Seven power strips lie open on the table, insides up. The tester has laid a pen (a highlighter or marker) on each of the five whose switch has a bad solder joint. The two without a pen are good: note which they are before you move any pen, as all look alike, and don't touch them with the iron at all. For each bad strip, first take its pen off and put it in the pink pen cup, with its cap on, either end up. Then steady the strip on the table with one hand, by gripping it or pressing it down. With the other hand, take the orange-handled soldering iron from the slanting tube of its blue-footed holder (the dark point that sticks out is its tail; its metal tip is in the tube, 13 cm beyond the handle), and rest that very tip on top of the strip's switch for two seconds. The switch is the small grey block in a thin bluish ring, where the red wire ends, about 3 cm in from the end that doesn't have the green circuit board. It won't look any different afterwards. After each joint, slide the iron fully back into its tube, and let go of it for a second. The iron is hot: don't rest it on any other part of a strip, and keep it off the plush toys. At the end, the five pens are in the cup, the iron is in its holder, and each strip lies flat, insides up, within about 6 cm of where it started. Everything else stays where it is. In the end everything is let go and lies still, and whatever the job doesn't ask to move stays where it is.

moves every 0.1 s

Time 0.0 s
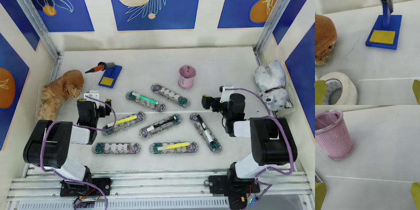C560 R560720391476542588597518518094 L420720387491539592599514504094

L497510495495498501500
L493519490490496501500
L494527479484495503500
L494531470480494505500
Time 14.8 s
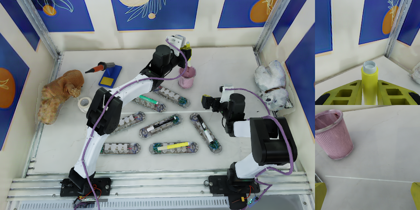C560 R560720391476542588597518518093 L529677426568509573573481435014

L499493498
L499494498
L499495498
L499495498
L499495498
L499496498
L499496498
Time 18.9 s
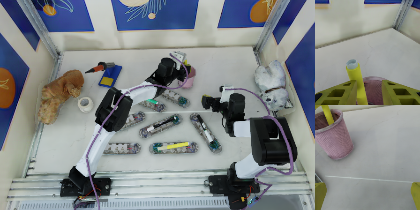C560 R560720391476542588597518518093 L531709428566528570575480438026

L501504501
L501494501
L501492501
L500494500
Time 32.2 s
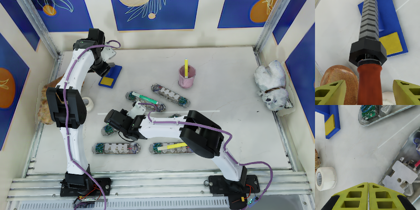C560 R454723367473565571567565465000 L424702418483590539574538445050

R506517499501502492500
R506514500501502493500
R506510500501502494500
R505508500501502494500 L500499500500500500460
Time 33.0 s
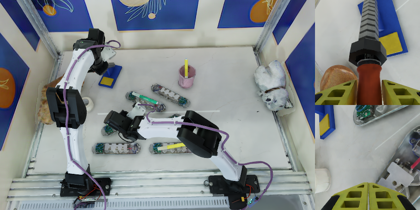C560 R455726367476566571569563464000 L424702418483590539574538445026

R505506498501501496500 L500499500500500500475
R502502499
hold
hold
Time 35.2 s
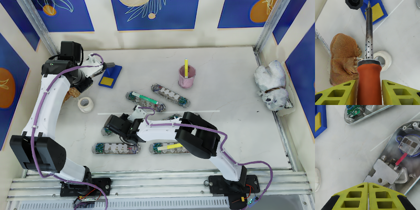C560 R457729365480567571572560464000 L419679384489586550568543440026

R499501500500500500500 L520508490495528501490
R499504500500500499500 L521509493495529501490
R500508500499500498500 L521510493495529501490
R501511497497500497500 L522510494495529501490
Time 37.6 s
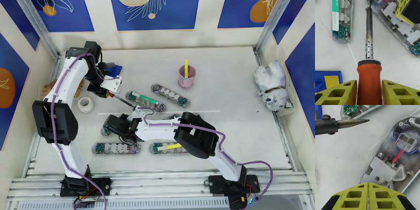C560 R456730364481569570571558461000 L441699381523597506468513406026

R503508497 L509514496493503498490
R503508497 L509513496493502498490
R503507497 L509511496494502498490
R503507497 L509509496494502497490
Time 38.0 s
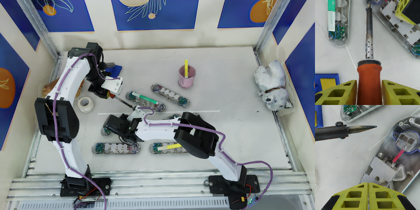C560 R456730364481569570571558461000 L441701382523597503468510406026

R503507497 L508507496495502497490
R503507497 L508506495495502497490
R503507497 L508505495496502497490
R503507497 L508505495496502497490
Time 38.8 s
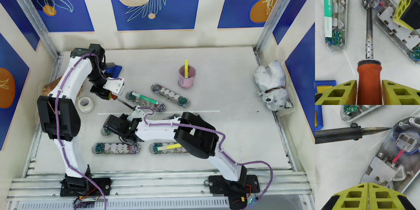C560 R456730364481569570571558461000 L443703381524597499466508406026

R503508497 L501499498
R503507497 L500499498
R503507497
R503508497
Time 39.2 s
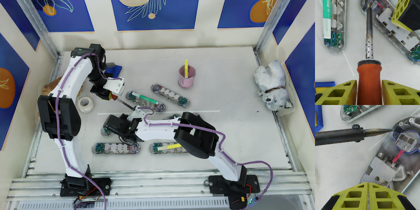C560 R456730364481569570571558461000 L443703380525597498466507406026

R503508497
R503508497
R503507497 L500501500
R503507497 L501503500499500500490
R503507497 L502506500
R503507497 L502509500498500500490
R503507497 L502510501497500501490
R503507497 L501509501
R503508497 L501508501
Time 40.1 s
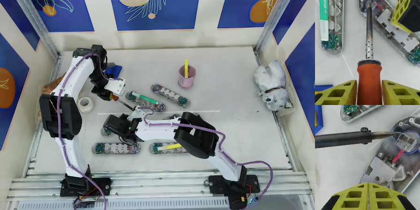C560 R456730364481569570571558461000 L444705380525597496465505406026

R503507497 L500503501
R503507497
R503507497
R503508497 L499502500
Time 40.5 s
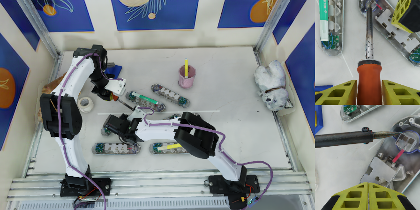C560 R456730364481569570571558461000 L444705380524597495465504406026

R503507497 L499502500
R503507497 L499502500
R503507497 L499502500
R503507497
R503508497
R503508497
R503508497
R503507497 L498501499
R503507497 L497501499
R503507497 L497501499
R503508497 L497501499
R503507497 L497501499
R503507497 L497501499
R503507497 L497501499
R503507497 L498501498
R503507497 L499501498
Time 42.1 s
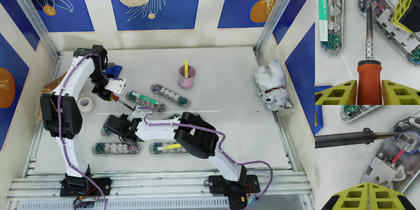C560 R456730364481569570571558461000 L444706380524597495465504406026

R503507497 L499501498
R503507497
R503507497
R503507497 L499500501
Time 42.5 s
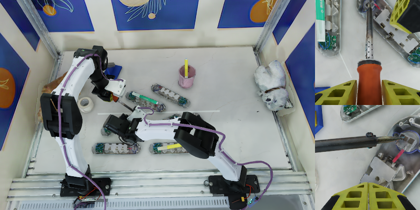C560 R456730364481569570571558461000 L444706380524597494465503406026

R503507497 L499501501
R503508497 L499502501500500500490
R503507497 L500503502
R503507497 L500503503500500500490
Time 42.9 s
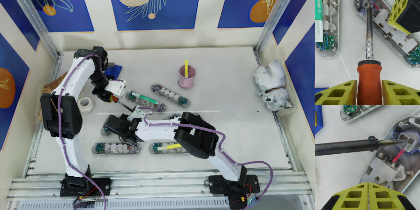C560 R456730364481569570571558461000 L444707379524597493465502406026

R503507497 L500505503
R503507497 L500507503499500500490
R503508497 L500508503498500500490
R503507497 L500508503
R503507497 L500508503
R503508497 L500506503
R503507497 L500505503
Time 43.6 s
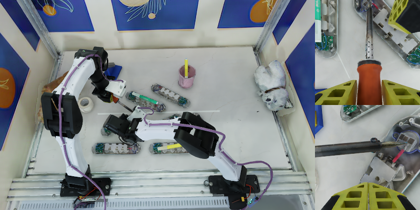C560 R456730364481569570571558461000 L444708379524597492465501406026

R503507497 L499505504
R503507497 L498505504499500501490
R503507497 L498504504
R503508497 L498501504
R503508497 L499501504
R503507497 L498501504
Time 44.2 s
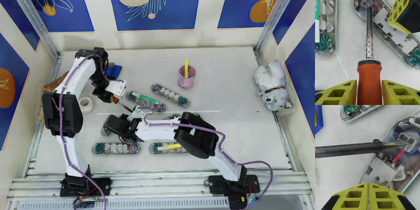C560 R456730364481569570571558461000 L444709379524597491465500406026

R503508497 L498501504
R503507497 L498501503
R503507497 L499501503
R503507497 L499501503
R503507497 L499501503
R503507497 L499501503
R503508497 L499501502
R503507497 L499500502
R503507497 L500500502
R503508497 L499500502
R503507497 L499500502
R503507497
R503507497 L500500502
R503507497
R503507497
R503508497
R503507497
R503507497
R503507497
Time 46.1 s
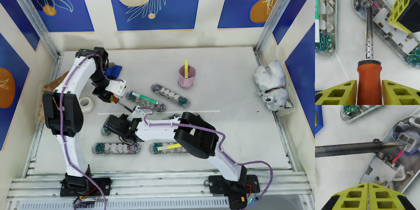C560 R456730364481569570571558461000 L444709380524597490465499406026

R503507497
R503507497
R503508497
R503508497
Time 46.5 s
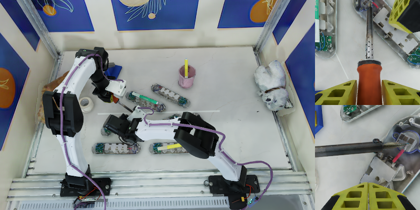C560 R456730364481569570571558461000 L444709380524597490465499406026

R503507497
R503507497
R503507497
R503507497
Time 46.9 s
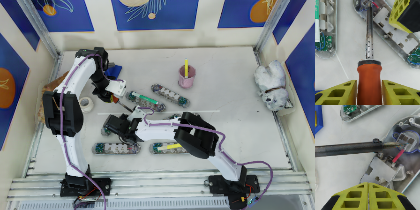C560 R456730364481569570571558461000 L444709380524597490465499406026

R503507497
R503507497
R503507497
R503507497
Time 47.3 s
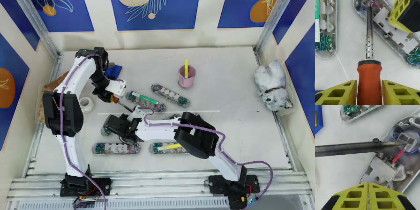C560 R456730364481569570571558461000 L443709380524597491465499406026

R503507497
R503507497
R503507497
R503507497
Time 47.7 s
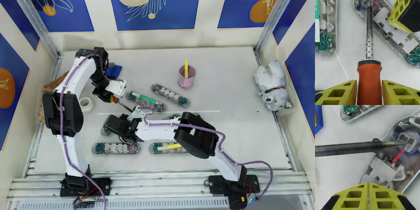C560 R456730364481569570571558461000 L443709380524597491465499406026

R503507497
R503508497
R503507497
R503507497
R503507497 L499485499505499499490
R503507497 L499470499510499498490
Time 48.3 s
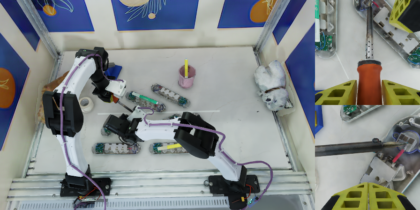C560 R456730364481569570571558461000 L443709380523597492465500406026

R503507497 L499471499510499498490
R502502499500499499500 L498458496514496498490
R501497500501499500500 L499449491514493496490
R500494500501499501500 L499447487513491495490
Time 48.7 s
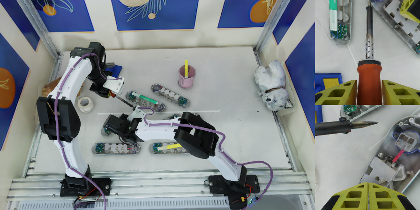C560 R456730364481569570571558461000 L441700383520598507467514407026

R499484501503499503500 L497449491512486495490
R498475503504500505500 L494455496511482496490
R492461502505494506500 L492465504509478496490
R487449500506489507500 L491469510508476496490
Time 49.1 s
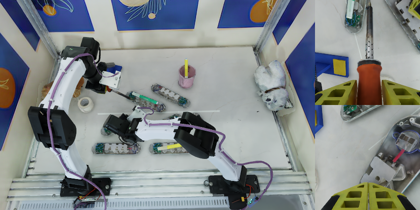C560 R456730364481569569572558462000 L439692383517597518480521404026

R486446500507488507500 L494472509508481496490
R490439508509484506540 L494474510508479496490
R493433516512481505540 L493477512507477496490
R497438522512478502528 L490477513507474495490
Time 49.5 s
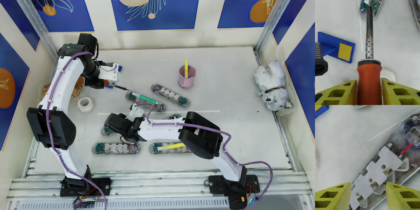C560 R454727361471572563580554475039 L435687389510596528502528404026

R499444527512477500500 L489478514508473495490
R501451532513477499500 L487482511507472495490
R501455530513476498500 L486485508506472495490
R501456527513475497500 L485483505507471495490
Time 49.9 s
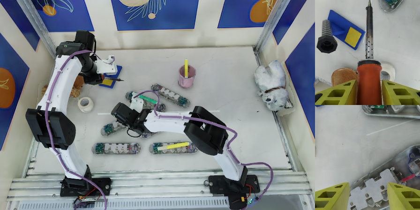C560 R457726367466575557588546492041 L431685392503594534523532408026

R501455525513475498500 L484482502508471495490
R500453526514474498500 L483481498509471494490
R499451528514474498500 L483479493510472494490
R500452528514474498500 L481478486510472494490
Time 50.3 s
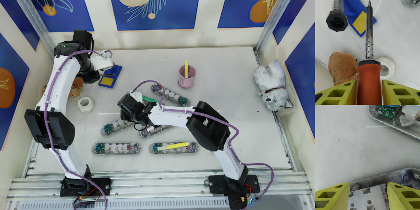C560 R459728371461578548592537514041 L425684394493593537547536420026

R501452528514474497500 L480476481510472495490
R500452528514474497500 L480476479511472495490
R499454528514474496500 L480478479511471495490
R500458528513473496500 L485486488508478495490
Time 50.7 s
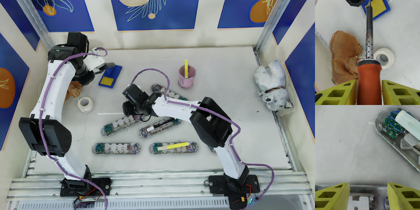C560 R462725376457580541588528537041 L418680389483590540567540437026

R502465528512473494500 L490492498505484495490
R505475527511474492500 L497499509503491496490
R508483525510474490500 L503504517501495496490
R508485523510473490500 L505503516501498497490
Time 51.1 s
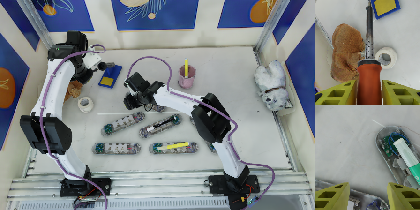C560 R463721383455583532577518561041 L415681392479590539574541447026

R507483523510473491500 L505499509502499497490
R508481524509473491500 L505493502503499497490
R511481523509473491500 L505489500504499497490
R513485522508474490500 L505489500504500496490
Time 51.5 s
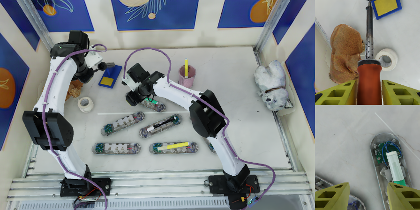C560 R465721388457587525563510577041 L415683393478590537575540447026

R514489520507474489500 L505490500504500496490
R508491520506481493500 L505491500503500497490
R505491519506487496500 L506491500503501497490
R502490516506492499500 L505492499503501497490
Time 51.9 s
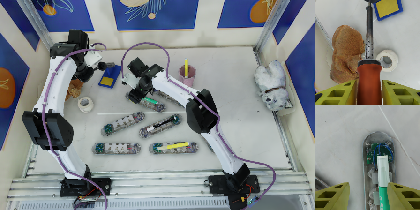C560 R467724392462591517547503588041 L415682393478590539576540449026

R500486518507495502500 L504495498502501497490
R498483520507497504500 L503495498
R497482522508499504500 L502496498
R497482524508499505500 L501498499
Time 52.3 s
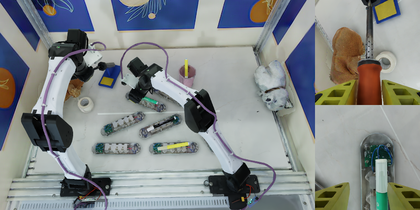C560 R466725393462591516545503589041 L416680393480589540576540449026

R498483522508499504500
R499482520507499504500 L500502500
R500481518507500504500 L499503500
R500480516507500504500 L499502500
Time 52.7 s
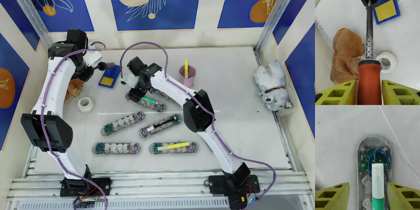C560 R466726395462591517545502589041 L416680393481589541576540449026

R500479516507500504500 L499503500
R500479516507500504500 L500503499
R500479516507500504500 L500503499
R500481514506500504500 L500503499
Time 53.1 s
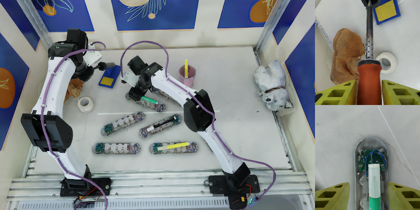C560 R466725397462591518545501590041 L416680393481589541576540449026

R499483511506500503500 L499503499
R497485508505500503500 L500502499
R495485506505499503500
R495486505504500503500
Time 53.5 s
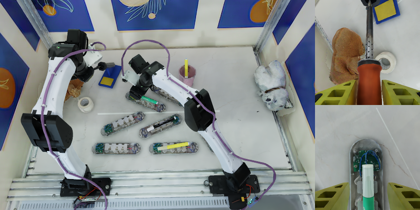C560 R467725398461590519544500590041 L416680393481589540576540449026

R496487504503500502500
R498490502
R499492501
R502498499
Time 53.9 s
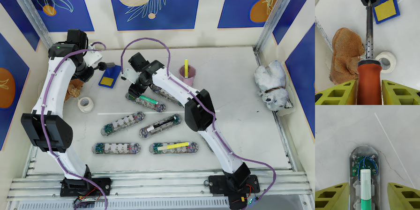C560 R465722400459589521544499590041 L416680393481589540576540449026

R502499498
R502499498
R502499499
R502499499
R502499499
R502499499
R502499499
R502499499
R502500499
R502500499
R502501499
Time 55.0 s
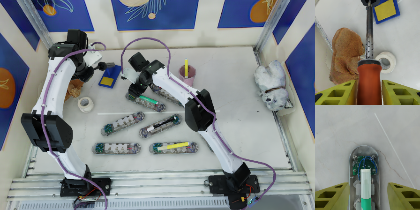C560 R466721399459588522544499590041 L416680393481589540576540449026

R501502499
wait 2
R501508499499500499500 L500503501499500501490
R501515498498499498500 L500506502498500501490
R502524497497499497500 L501509506
R502533497495499496500 L502513511496500501490
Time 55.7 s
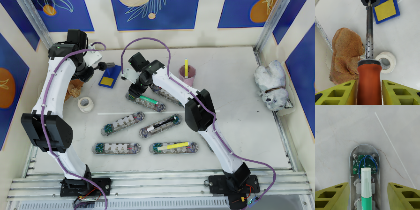C560 R466722399459589521544499590041 L416680393481589540576539449026

R503533497496499496500 L503515514496500501490
R502530497496499496500 L504517517496501501490
R502530497496499496500 L503512513497501500490
R501528498497499497500 L503505510
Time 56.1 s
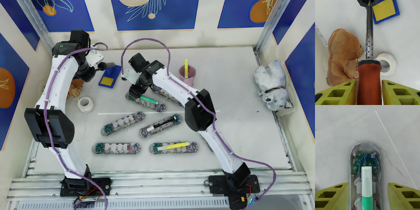C560 R466722399460589520544499590041 L416684395481591537576538448026

R501528498497499497500 L502502508
R501528498497499497500 L502503507
R500524500498499497481 L503507511
R499521501498499498481 L504510515
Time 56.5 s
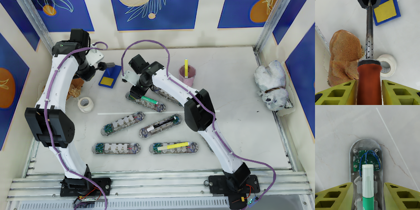C560 R467726398462591518544500590028 L417684397481591538576538448026

R499520501498500498489 L506517523497501501490
R499513501 L509521529497502501490
R497501502 L511525535497502501490
R498500502 L511527534497502500490
